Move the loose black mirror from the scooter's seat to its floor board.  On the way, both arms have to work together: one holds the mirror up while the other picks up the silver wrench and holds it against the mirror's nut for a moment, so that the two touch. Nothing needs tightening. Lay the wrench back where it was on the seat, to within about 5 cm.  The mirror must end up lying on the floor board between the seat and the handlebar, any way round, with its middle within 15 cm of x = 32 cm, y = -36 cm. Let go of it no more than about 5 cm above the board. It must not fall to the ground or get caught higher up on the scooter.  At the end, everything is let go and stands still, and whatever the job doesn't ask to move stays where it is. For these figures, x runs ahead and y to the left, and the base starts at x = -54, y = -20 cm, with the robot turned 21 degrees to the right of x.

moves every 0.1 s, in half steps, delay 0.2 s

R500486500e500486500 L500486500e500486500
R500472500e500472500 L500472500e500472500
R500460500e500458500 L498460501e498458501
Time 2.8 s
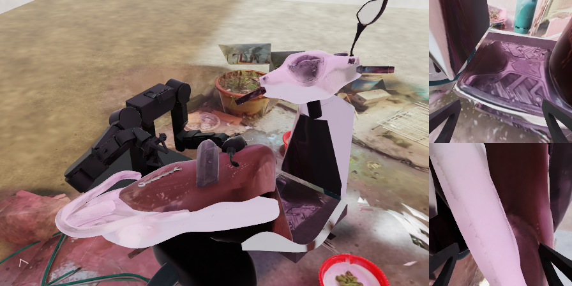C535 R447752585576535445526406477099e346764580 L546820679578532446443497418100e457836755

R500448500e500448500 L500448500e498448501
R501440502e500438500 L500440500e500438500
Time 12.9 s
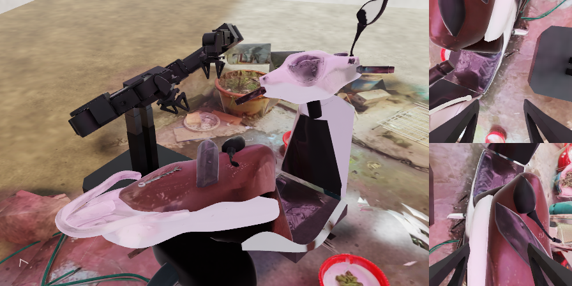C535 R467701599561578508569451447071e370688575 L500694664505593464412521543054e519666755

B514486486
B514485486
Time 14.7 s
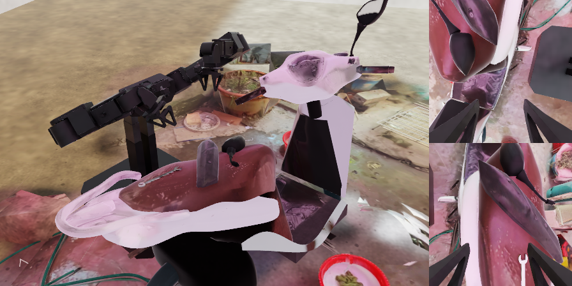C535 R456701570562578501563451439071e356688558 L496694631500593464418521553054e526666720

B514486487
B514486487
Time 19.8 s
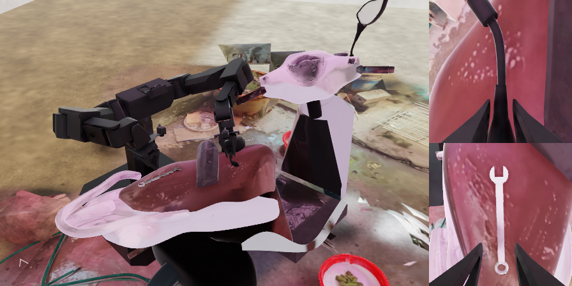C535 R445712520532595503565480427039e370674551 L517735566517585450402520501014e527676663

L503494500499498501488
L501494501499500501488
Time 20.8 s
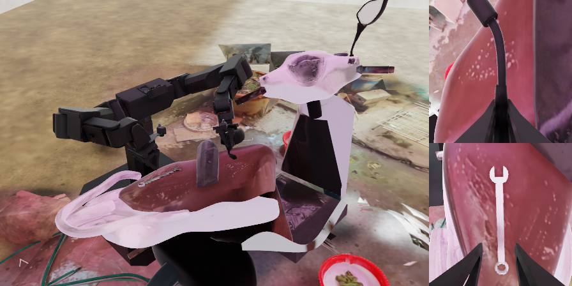C535 R445712520532595503565480427039e370674551 L513720566512586451402519509014e524671665

L433412460492528500490
L439418466496526499490
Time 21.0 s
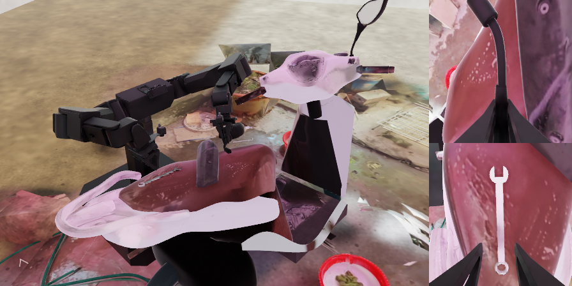C535 R445712520532595503565480427039e370674551 L506713563506586449404519520014e523670664

L464432477494512500490
L490452485493500502490
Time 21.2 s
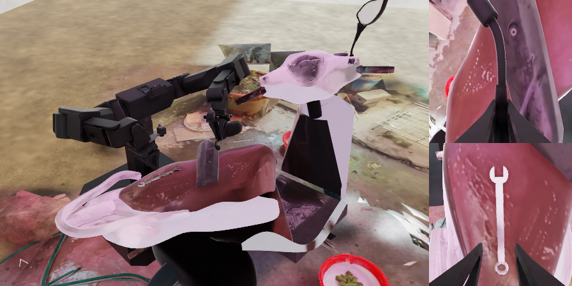C535 R445712520532595503565480427039e370674551 L501710561502586450406519528014e521669662

L504476496
L506480497
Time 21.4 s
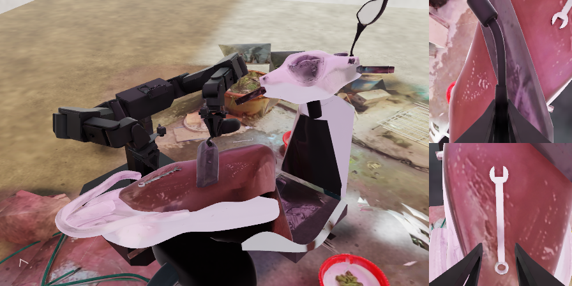C535 R445712520532595503565480427039e370674551 L499706560502585448406520529014e520668661

L503482497
L503480497
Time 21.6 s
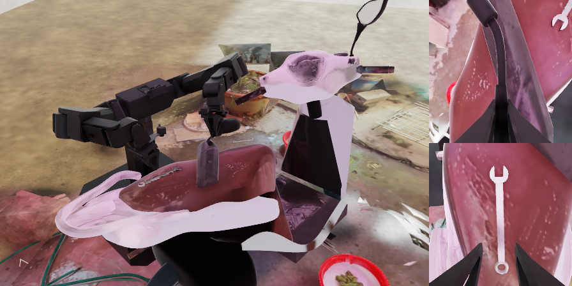C535 R445712520532595503565480427039e369674551 L499706560502585448406520529014e520668661

L503482497
L500486497
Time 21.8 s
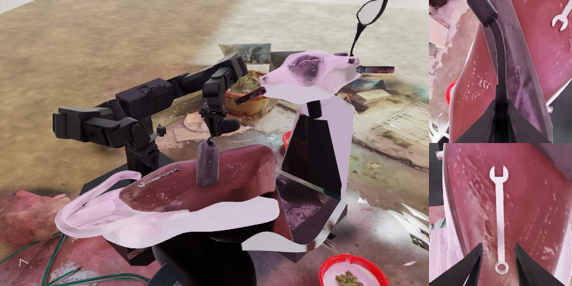C535 R445712520532595503565480427039e369674551 L500705560501585448406519529014e519668661

L499492499
L497496500
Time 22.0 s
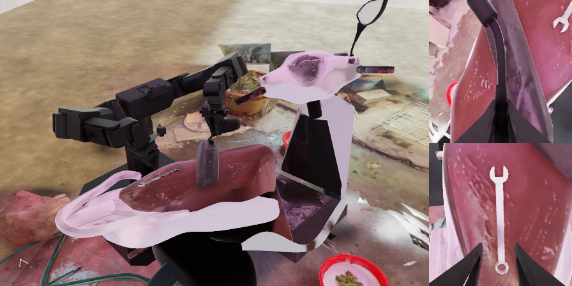C535 R445712520532595503565480427039e369674551 L500704560502585447406519528014e519668661

L497496500
L497498500
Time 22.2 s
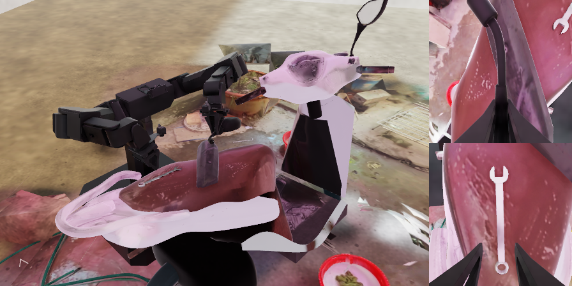C535 R445712520532595503565480427039e369674551 L500704560502585447406519528014e519667661

hold
hold
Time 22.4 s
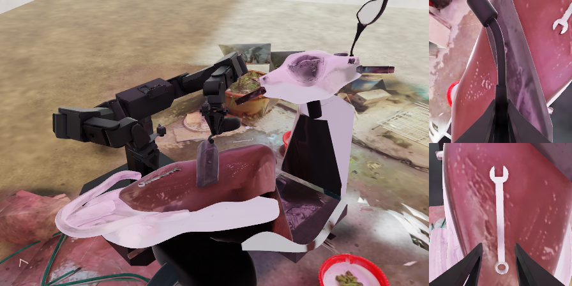C535 R445712520532595503565480427039e369674551 L500704560502585447406519528014e519667661

hold
R518518504501498499500
R538536509504494499500
R536556509506494500500
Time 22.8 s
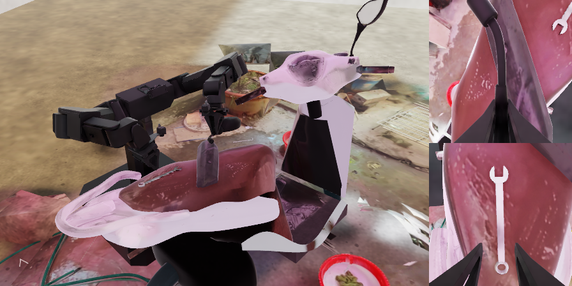C535 R446712520533594502565479427039e370674550 L500704560502585447406519528014e519667661

R520570502506496503500
R504548504
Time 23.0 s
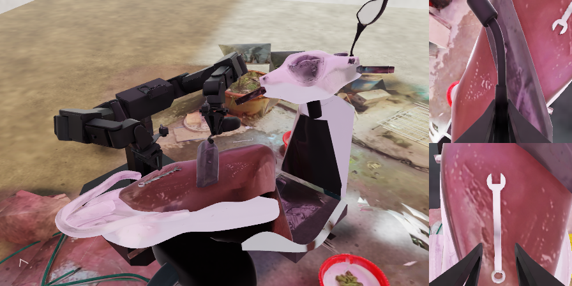C535 R450716520533594504566480428039e372677549 L500704559502585447406519528014e519667661

R496534504
R492518500500502500460e490504499
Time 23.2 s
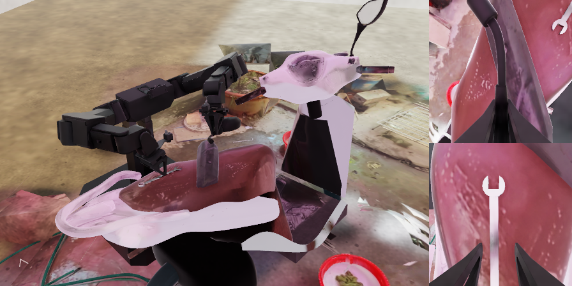C535 R452721521533594506568481429039e373679547 L500704559502585447406519528014e519667661

R492514500501500501460e493500502
R490512499501500504475
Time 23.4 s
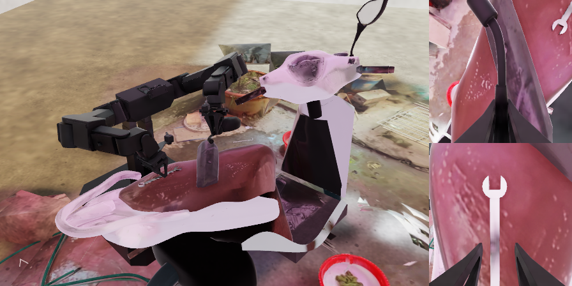C535 R453722522535594506567480428024e373680547 L500704559502585447406519528014e519667661

R491512497500502503481
R491512497500502503481
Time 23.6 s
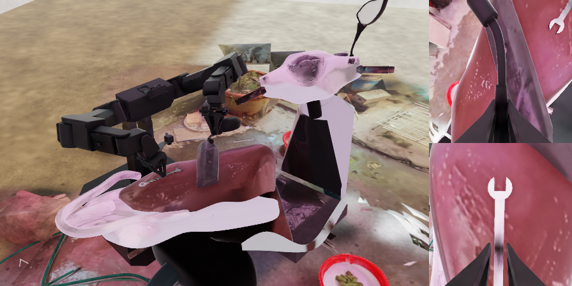C535 R452722522534594506567480428019e372680547 L500704559502585447406519528014e519667661

R493510499501500501481
R493496499
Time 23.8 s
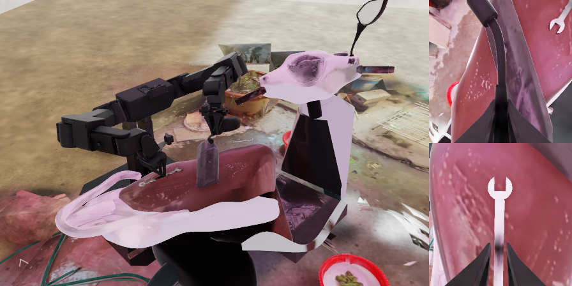C535 R452722522534594507567481428019e372680547 L500704559502585447406519528014e519667661

R491478497
R496444496
R504406496
